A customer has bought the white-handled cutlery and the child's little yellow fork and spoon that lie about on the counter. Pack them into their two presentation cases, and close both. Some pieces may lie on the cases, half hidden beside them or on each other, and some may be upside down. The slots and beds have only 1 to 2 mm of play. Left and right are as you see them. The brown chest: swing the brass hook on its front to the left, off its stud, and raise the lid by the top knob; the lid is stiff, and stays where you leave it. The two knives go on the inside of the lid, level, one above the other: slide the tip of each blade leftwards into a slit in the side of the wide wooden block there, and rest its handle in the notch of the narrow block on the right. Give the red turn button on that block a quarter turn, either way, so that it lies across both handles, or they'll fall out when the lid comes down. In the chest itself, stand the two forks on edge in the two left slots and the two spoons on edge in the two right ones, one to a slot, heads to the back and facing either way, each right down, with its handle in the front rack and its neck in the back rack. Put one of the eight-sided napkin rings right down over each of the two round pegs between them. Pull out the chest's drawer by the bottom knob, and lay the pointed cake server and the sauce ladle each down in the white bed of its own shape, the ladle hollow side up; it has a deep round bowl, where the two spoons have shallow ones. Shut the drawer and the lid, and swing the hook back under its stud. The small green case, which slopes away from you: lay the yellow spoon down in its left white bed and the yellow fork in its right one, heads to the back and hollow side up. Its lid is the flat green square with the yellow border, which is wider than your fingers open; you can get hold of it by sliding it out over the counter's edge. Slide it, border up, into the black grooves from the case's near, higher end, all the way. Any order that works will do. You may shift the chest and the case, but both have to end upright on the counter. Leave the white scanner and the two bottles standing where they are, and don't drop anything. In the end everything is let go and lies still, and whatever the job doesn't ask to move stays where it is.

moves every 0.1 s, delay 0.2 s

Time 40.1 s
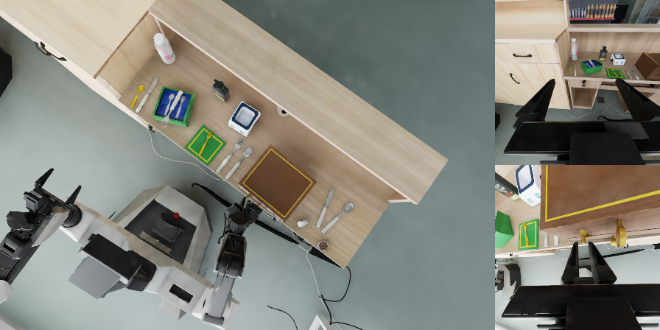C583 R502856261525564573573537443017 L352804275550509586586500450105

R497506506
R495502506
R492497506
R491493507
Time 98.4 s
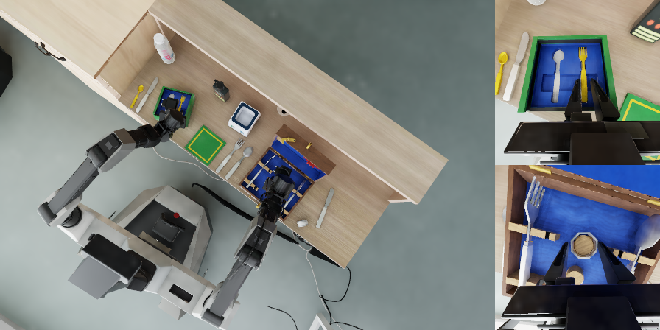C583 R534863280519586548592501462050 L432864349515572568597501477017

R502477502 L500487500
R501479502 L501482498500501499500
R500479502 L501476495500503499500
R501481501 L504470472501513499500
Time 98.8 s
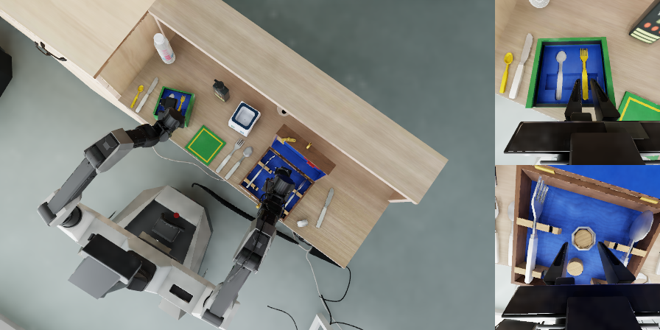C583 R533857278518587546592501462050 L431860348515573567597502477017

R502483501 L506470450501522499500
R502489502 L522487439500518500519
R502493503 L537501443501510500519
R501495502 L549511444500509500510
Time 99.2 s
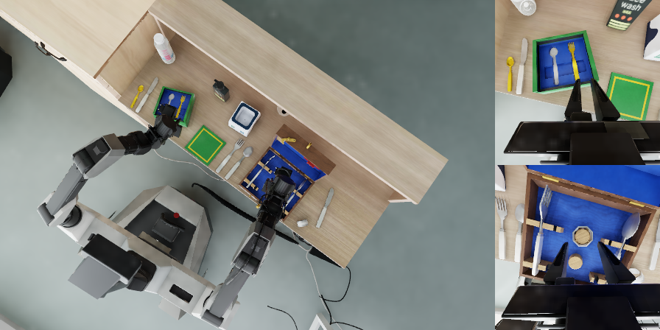C583 R533853277518587546592501462050 L434851333529572563590501457026

R501496502 L552512445499509500500
R501496502 L552509447500507500500
R501497502 L552508447501507500500
R501497501 L550508449501508500500
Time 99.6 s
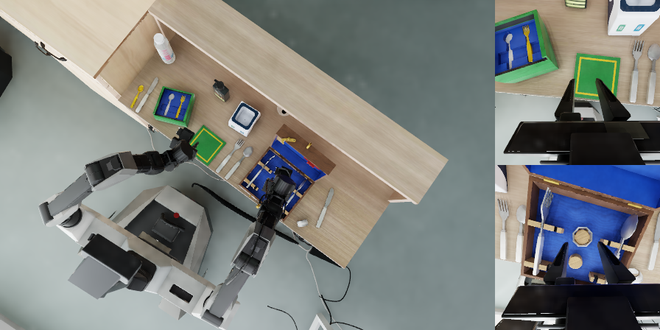C583 R533853278518587547592501462050 L454856312534573559586501449035

R501498501 L547508454501507499500
L535510467501505499500
L524514476500503499500
L512514489
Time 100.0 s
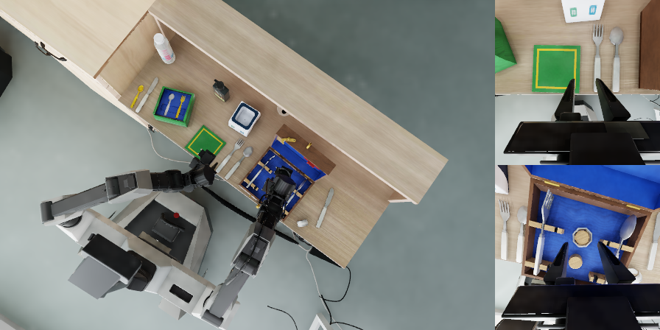C583 R533852278518586547592501462050 L471860294540573556580502440035

L506512498
L503504501
L502499502
L501496502
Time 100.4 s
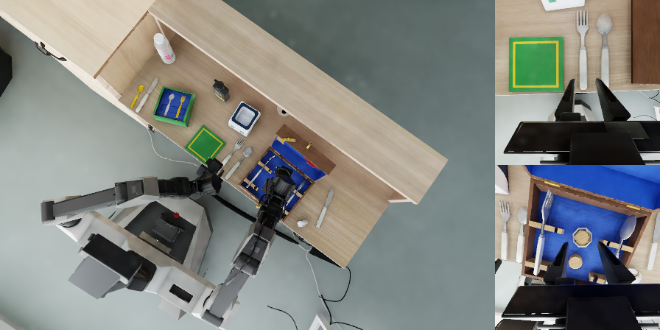C583 R533852278518586547592501462050 L474866291540574555579502439035

L501495502
L501496502
L501497502
L501497501
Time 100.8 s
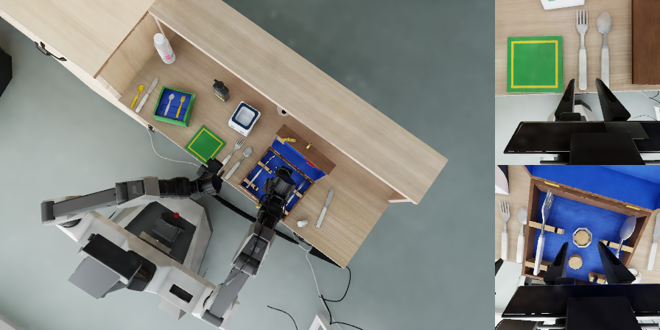C583 R533852278519586547592501462050 L474866291540574555579502439035

L501498501
L501498501
hold
R490496505502500506477 L501506505
R480491511503499511477 L501513508
R463483519505499521488 L501519510
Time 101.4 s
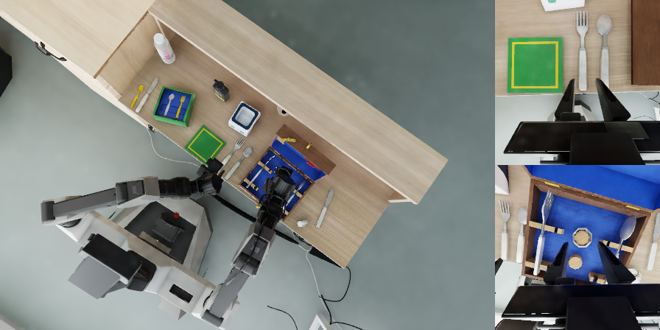C583 R532852278516586548592505461040 L475866291540573555580501440035

R448477527507499529500 L501523507
R445475529508498529500 L502518504
R446475529508498529500 L502513502
R455480523506498524500 L501507502
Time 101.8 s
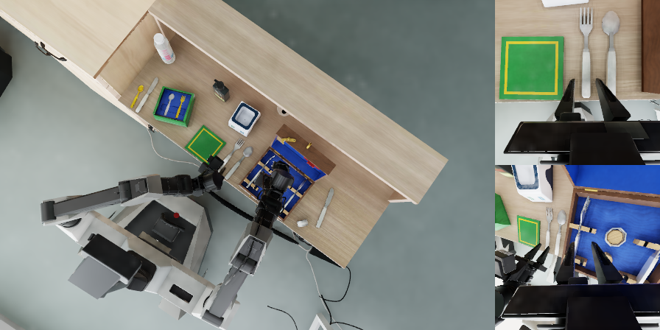C583 R515842287484581557584541464028 L475872294540573556580502440035

R464486518504498519500 L500503501
R475493511502499513500 L500501501501501500464
R484497508501499507500 L500501500501501500464
R491499504500500503500 L499503500500500501479
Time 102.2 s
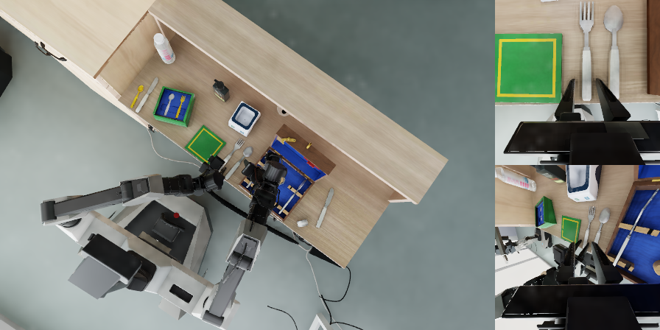C583 R500834295461569562568566469028 L476873295541572556580501440021

R496501502 L498503500500500501485
R497502500 L499502500500500501485
R498502499 L499502500500500500485
R498502500
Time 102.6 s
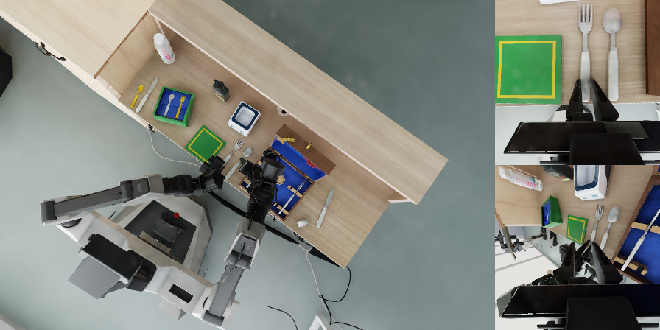C583 R499833296460567562566568469028 L476873295541572556580501440015

R498502500
R498502500 L500491499
R499502499 L500481498
L497466494494499490490
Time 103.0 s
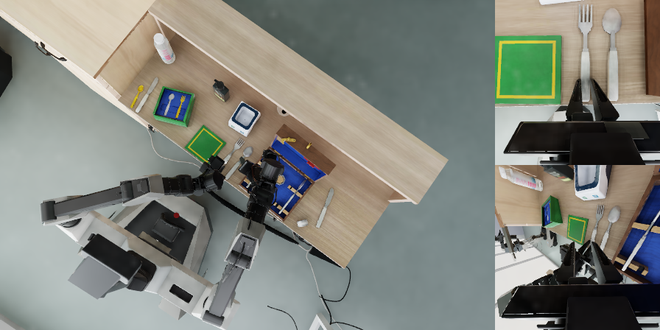C583 R498833296460567562566568469028 L476873295540572556580502440015

L496452492488497478490
L500443492484495470490
L506444494481494466490
L520456499484495471490
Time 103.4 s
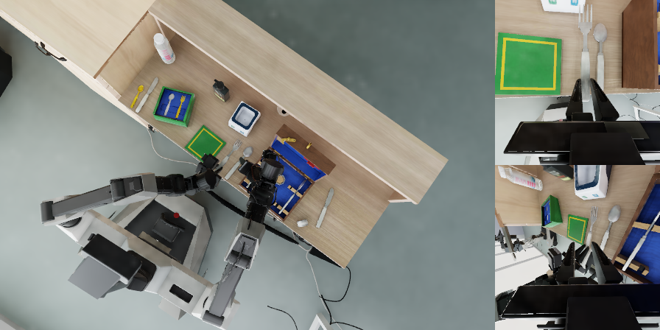C583 R498834296459567562566568469028 L475858291556568547579472445015

L533466504488496477490
L536474504491497481490
L530478504493497485490
L520484503495498490490
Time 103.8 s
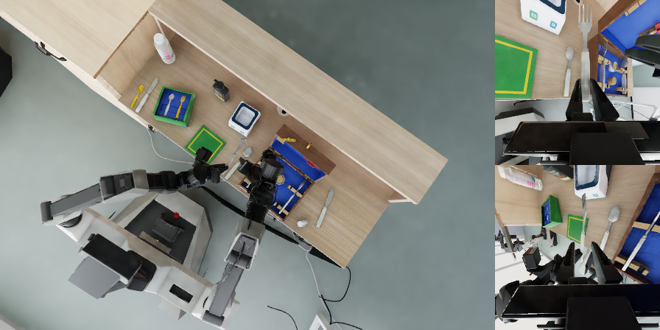C583 R498834296459567562566568469028 L486844291575554539566437459015

L513487502497499494490
L507492501499499497490
L503495501
L502497500
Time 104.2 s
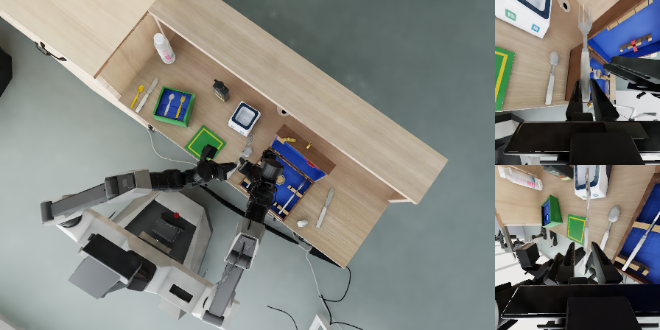C583 R498834296459567562566568469028 L491841292579549538561430464015

L501497500
L501496500
L501496500
L501498500
hold
L501498500
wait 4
R498508503500500502500
R495516507500501503500
R492522508499502503500
R490524508
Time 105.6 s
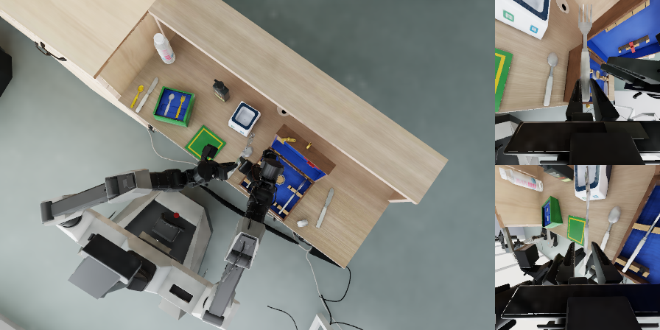C583 R498836297460566563565569469028 L491840292579549538561429464015

R491517508
R493512507
R496505505
R498500503
